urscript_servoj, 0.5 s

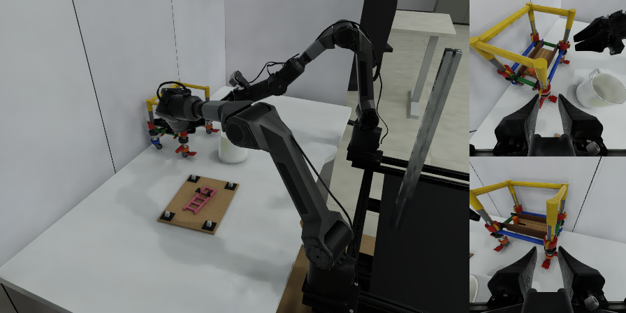R joints 16 106 -54 -8 -22 5, 477 -168 111, 86 29 -43, 32 -95 0, 38. L joints -17 126 -109 -44 53 70, 495 38 124, 28 -67 -69, -92 -39 1, 34. Camera -31 842 643, 34 -77 -55, -91 -41 0
servoj([0.2853, 1.8491, -0.9410, -0.1445, -0.3871, 0.0958]) # right
rq_move(158) # right
servoj([-0.2894, 2.1925, -1.9100, -0.7633, 0.9265, 1.2285]) # left
rq_move(167) # left

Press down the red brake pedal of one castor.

servoj([0.1703, 1.9630, -1.0244, -1.0576, -0.3771, 0.7635]) # right
rq_move(215) # right
servoj([-0.4643, 2.0331, -1.4692, -0.6934, 0.3850, 0.9229]) # left
rq_move(223) # left
